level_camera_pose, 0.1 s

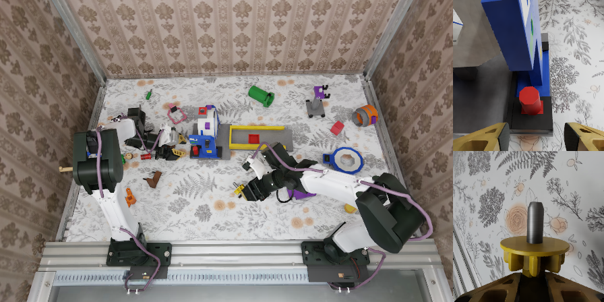R 36 879 334, -70 71 -5, 53 56 64, 14. L -184 881 509, 87 50 6, 0 11 -99, 38. Camera 948, -3 87 49, 100 3 0
R509720334430571495553556564014 L454720377587550506500511401038

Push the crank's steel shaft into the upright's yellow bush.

R503717337420560497548567557000
